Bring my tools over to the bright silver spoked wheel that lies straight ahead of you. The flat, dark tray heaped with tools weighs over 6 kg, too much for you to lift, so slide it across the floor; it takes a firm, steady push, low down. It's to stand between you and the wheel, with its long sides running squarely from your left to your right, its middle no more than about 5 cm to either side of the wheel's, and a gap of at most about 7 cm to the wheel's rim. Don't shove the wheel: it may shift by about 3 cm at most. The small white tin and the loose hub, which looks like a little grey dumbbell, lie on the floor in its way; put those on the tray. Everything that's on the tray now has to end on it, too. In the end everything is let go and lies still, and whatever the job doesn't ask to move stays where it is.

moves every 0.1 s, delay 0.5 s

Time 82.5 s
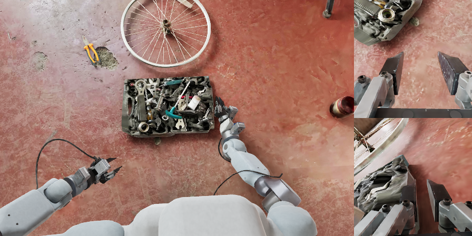C575 R555853371483536592587549497015e594760244 L443811284552575542562501422042e377677213

R504469473494499501540
R505478480496499500530
R502490490498499500515
R502496497500500500505
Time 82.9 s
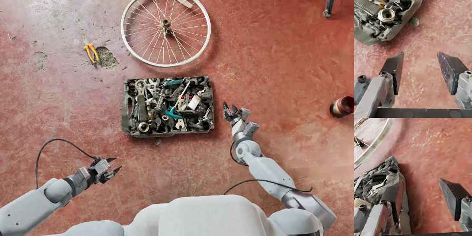C575 R565841359484553584588546488052e616752231 L443811284552575542562501422042e377677213

hold
hold
hold
hold
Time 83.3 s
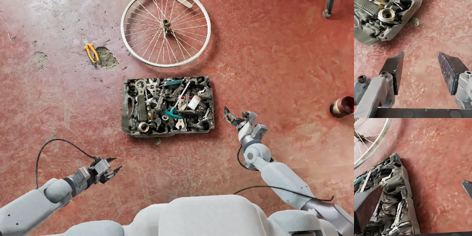C575 R567830349483559579588546485099e628743225 L443811284552575542562501422042e377677213

hold
hold
hold
hold
